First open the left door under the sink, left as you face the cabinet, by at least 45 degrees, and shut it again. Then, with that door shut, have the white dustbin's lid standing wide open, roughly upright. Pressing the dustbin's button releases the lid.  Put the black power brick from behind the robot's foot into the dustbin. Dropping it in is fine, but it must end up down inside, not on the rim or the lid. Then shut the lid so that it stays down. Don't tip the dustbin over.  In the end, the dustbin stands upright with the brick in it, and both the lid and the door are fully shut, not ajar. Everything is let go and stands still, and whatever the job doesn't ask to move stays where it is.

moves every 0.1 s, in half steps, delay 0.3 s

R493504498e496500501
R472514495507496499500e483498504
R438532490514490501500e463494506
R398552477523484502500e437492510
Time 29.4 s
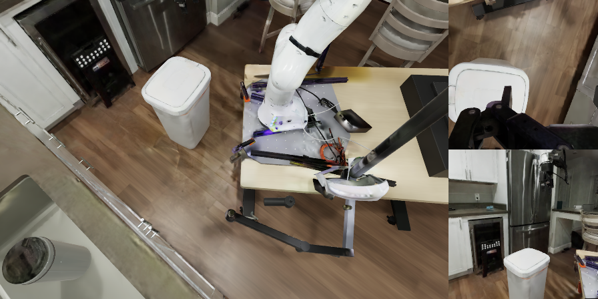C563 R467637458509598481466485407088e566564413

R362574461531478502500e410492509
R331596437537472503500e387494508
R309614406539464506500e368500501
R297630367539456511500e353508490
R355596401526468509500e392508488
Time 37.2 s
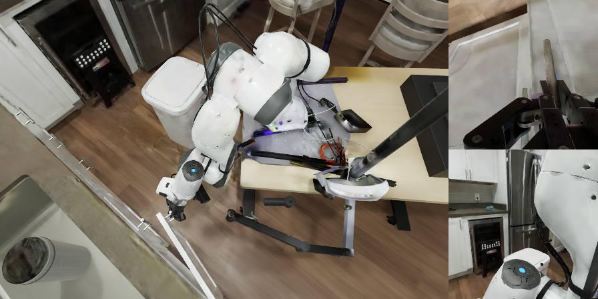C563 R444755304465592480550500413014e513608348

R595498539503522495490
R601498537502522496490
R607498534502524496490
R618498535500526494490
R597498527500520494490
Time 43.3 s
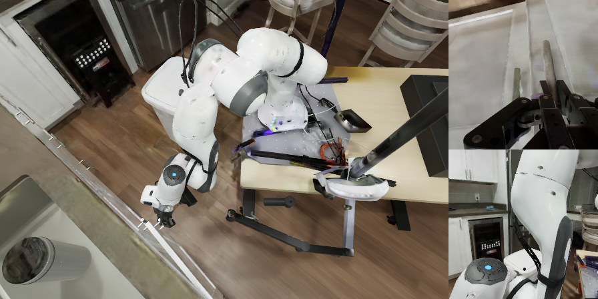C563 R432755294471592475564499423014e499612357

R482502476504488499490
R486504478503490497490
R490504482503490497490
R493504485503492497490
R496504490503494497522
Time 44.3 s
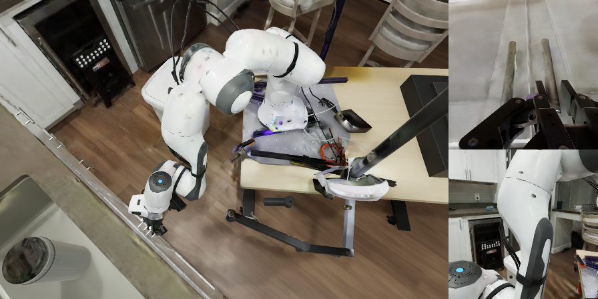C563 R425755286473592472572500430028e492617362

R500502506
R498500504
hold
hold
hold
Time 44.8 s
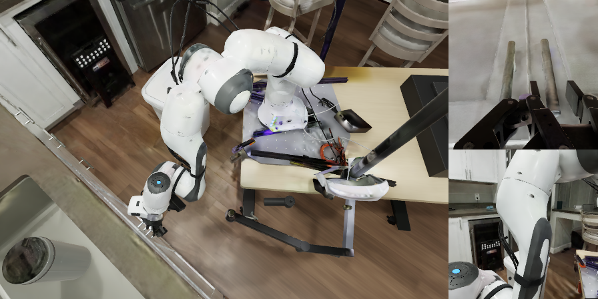C563 R424756286474593473573500431035e491618362

hold
R512494511
R521486521
R540474540
R556460558
R550456557
R556446565
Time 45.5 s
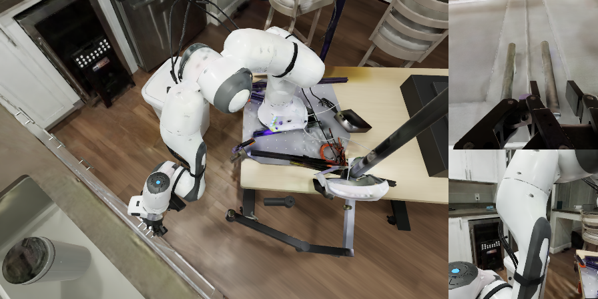C563 R425756287475593473573500432035e491617363

R563440570
R565440568
R564446580498510501500
R560454591499516498500
R557458599499520498500
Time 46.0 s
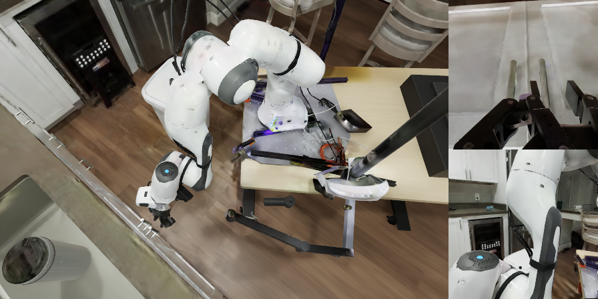C563 R433752295476593473574500433035e494609364

R542464606497528497495
R529468610496534495495
R519470610496538495500
R515470585496532498500
R514472583496534498500
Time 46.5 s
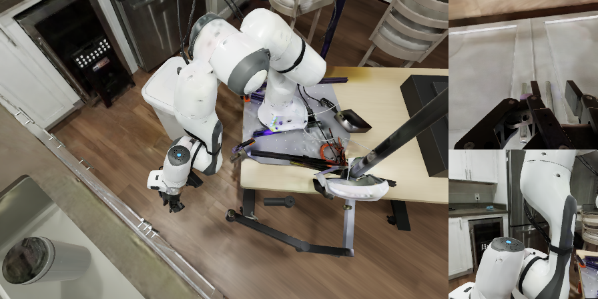C563 R441749310475594476569500428032e500600365

R513472585495536497500
R513474594495540497500
R510472579496532498500
R510472581496534498493
R508472586495536497493
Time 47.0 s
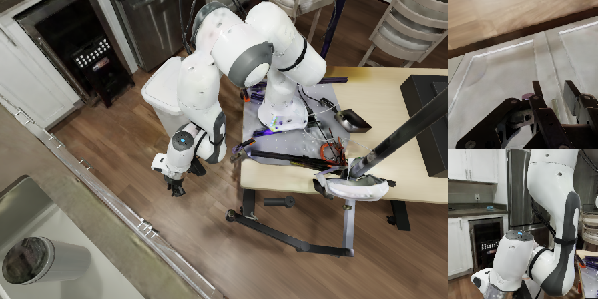C563 R442749327474595482556499417030e501596368

R507474597495540497495
R507474581493534498500
R505474585494534500500
R507474587494536500500
R507474597494540500500
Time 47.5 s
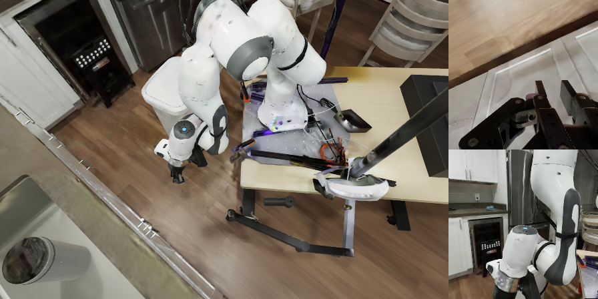C563 R443749342475596487540498408023e501593371

R506474577494534500500
R507472581494534500493
R505472585494536500493
R507474597496540498495
R507474578494534500500
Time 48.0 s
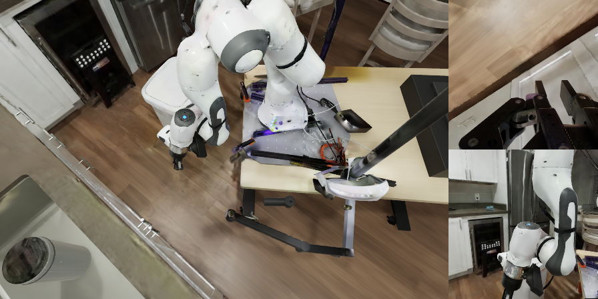C563 R443749357476597492524498403022e500591376

R507474581496534498500
R508474586496538498500
R509476596496540498500
R510476579496534498500
R510478581497534497494
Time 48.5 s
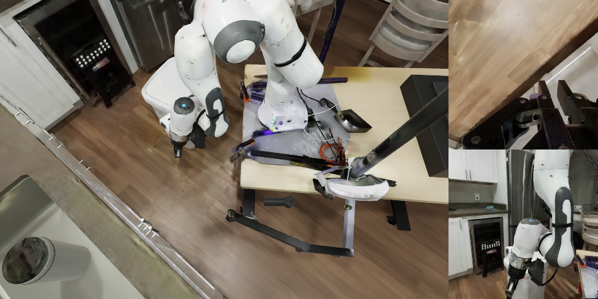C563 R443749372477597496507497400016e498590383

R511478583497538497494
R514478592496540495495
R513478573497534497500
R513478576497534497500
R513480579496536495500
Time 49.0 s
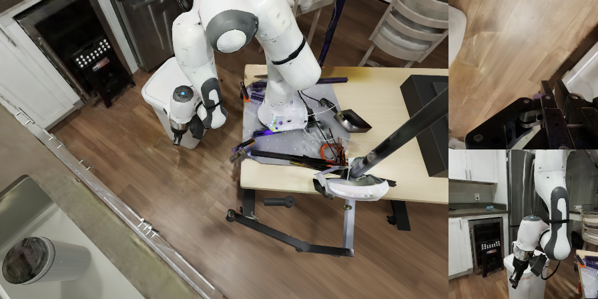C563 R443749387479598499489497401010e496588390

R514480586496540495500
R512480572495534497500
R512480575495534497496
R514480578495536497500
R512482587493538495500
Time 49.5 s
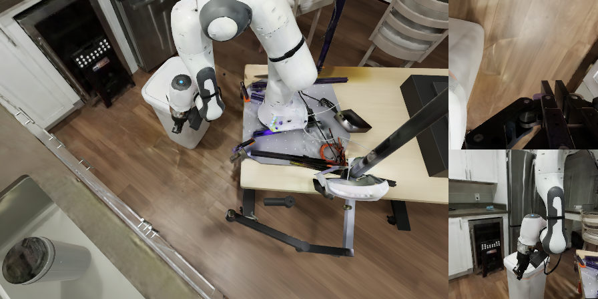C563 R443749403482598503471497404010e494587399

R511480570495532497500
R508482573495532497500
R506484577495534497500
R505486585495538497490
R505484570496532498495
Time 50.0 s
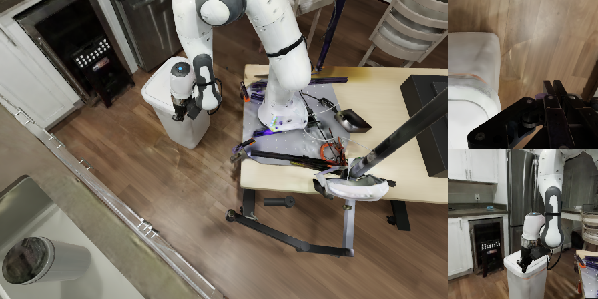C563 R445749418486599503454496411006e494587411

R503486574495532497500
R505488575495534497500
R504488587493536495500
R504488571495530497500
R503490574493532498500
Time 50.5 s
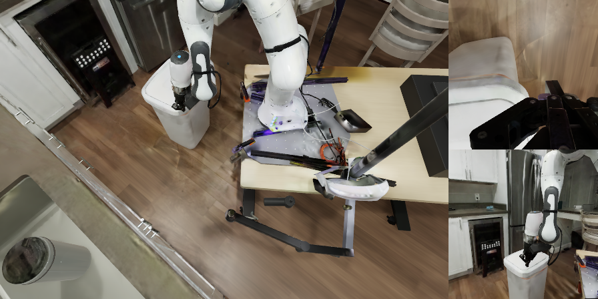C563 R445749432489599502439495421000e496586423

R505494575493534498500
R505498585492536497500
R504500568495532497500
R504504571492532497500
R502506572492532497500
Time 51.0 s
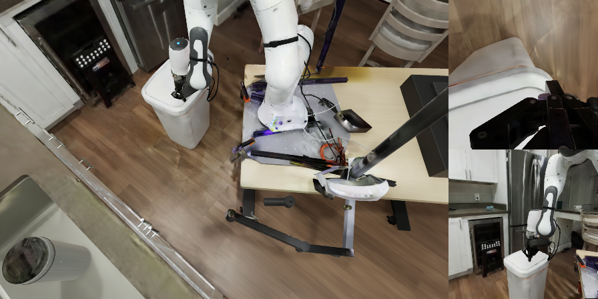C563 R446748447491600500426494433000e500586435

R503508582489536496500
R502508567492528497500
R504510571490528498500
R502512572490530498500
R500512582487534498500
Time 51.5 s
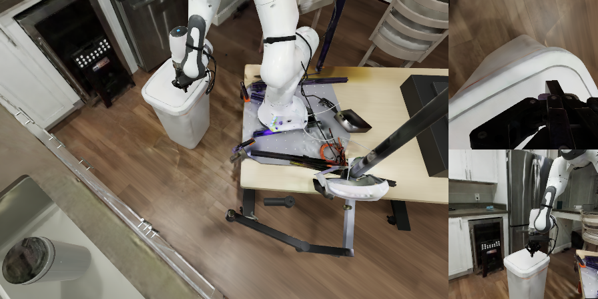C563 R446748463493600498415493448000e504587445

R501510565490528498500
R499510569489528499500
R499512572487530498500
R499512581486534499500
R498510565489528499500
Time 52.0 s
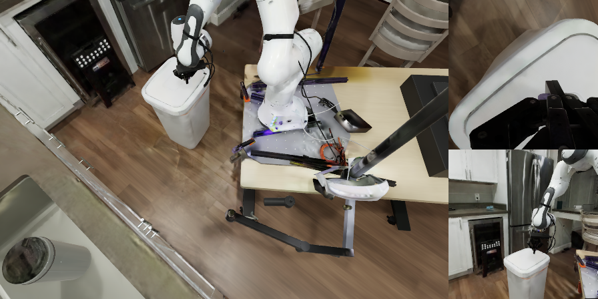C563 R447749477494600494407493463000e508590453

R498512568489528499500
R498514571487530498500
R497514579486534499500
R496512562489528499500
R497514566489530499500
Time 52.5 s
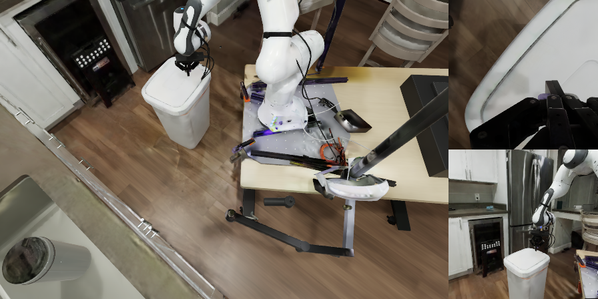C563 R447749491494599489402492479000e511594460

R496514572489532499500
R496514583487536498500
R497512566490530498500
R496514572490532498500
R498516576487536498500
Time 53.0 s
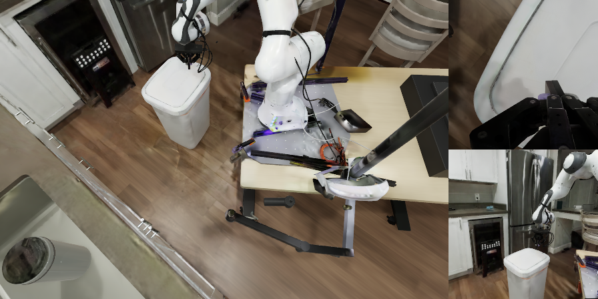C563 R448750505493599484400492496000e512599466

R497516588486538496500
R498514571489532496500
R496516575490532498500
R493518577489536496500
R493518583487538498500
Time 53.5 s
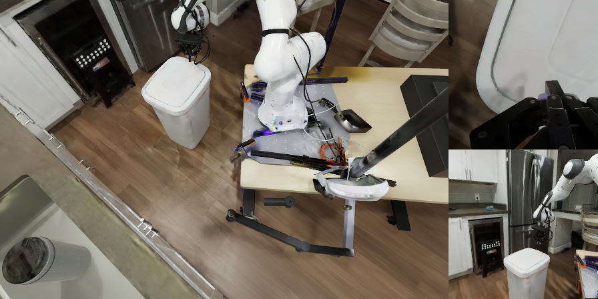C563 R448751520491598480401494512000e514606471

R492516570490532498500
R493516565490528498500
R492516555492526497500
R491514550493524498500
R490512543493522498500
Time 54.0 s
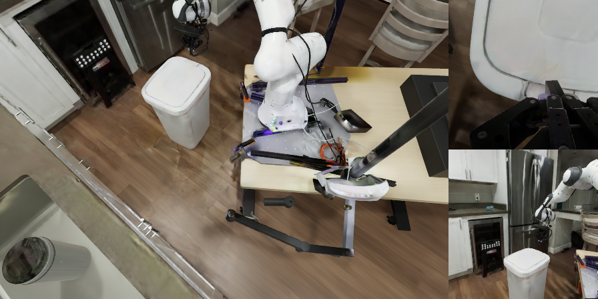C563 R449752533489596476404496529000e514615476

R492512536493520498500
R492510531494518500500
R491510526494518500500
R493508522496516498500
R493508522496516498500
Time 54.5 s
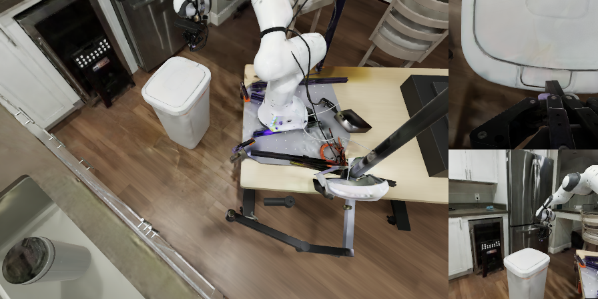C563 R449753542488596474407498538000e514622479

R494506521496516498500
R495506515496514498500
R495506510497512500500
R494506505497510500500
R494506502497508500500
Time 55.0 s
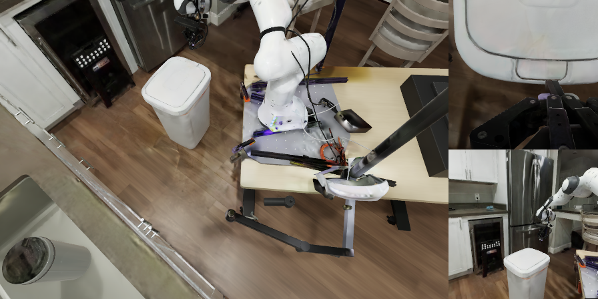C563 R448754546487595473409499542000e514626480

R496504501497508500500
R494504500497508500500
R497504500499506498500
hold
hold
